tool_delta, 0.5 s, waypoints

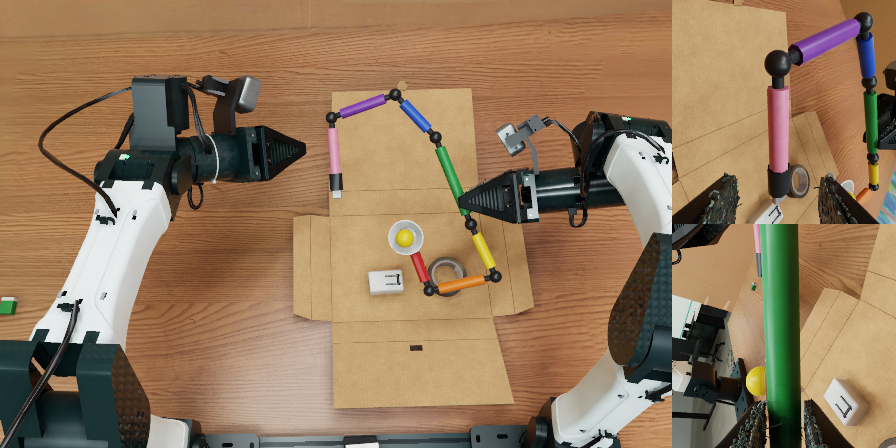R 173 714 307, -94 33 3, 31 83 46, 13. L -68 673 363, 81 47 35, 58 -73 -36, 33. Camera 895, -1 93 36, 100 1 0

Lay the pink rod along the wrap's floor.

R499502500500500500487 L499497554498498497509
